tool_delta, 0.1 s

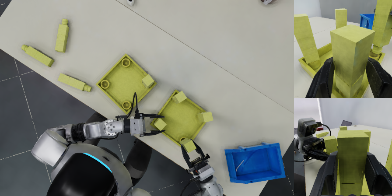R 135 909 -110, -49 -7 87, 87 5 49, 31. L 52 961 -43, 99 10 6, 6 0 -100, 42. Camera 1043, 0 100 5, 100 0 0

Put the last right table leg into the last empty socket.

R498503501499500496469 L500500500500500500458
